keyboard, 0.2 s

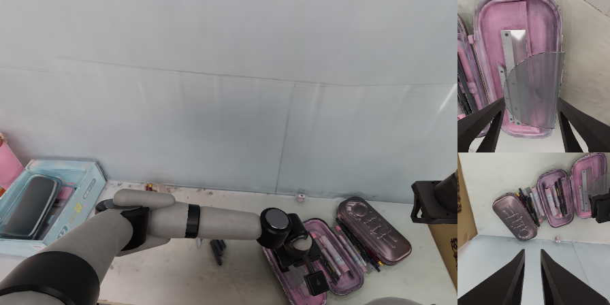R 366 472 291, -1 98 20, -100 -1 -1, 17. L 153 720 308, 1 100 -1, -94 0 -33, 59. Camera 792, -1 70 71, 100 2 0

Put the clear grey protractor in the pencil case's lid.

L> d14 f2 s10 q2 l1 x6
